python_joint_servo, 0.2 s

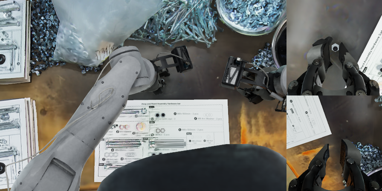R joints 39 -21 -63 -115 -19 -17 29, 347 -252 142, 18 38 -91, 91 -42 0, 20. L joints 50 -91 -43 -61 73 -39 -60, 412 -56 13, 7 -37 -93, -98 -20 0, 11. Camera 190 25 1047, 18 -2 -98, -12 -99 0
right.servo_j([0.681, -0.373, -1.104, -2.011, -0.334, -0.294, 0.498])
right.gripper.move(0.020)
left.servo_j([0.869, -1.593, -0.755, -1.072, 1.269, -0.673, -1.044])
left.gripper.move(0.011)

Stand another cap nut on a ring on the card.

right.gripper.move(0.019)
left.servo_j([0.872, -1.586, -0.764, -1.111, 1.243, -0.673, -1.089])
left.gripper.move(0.005)
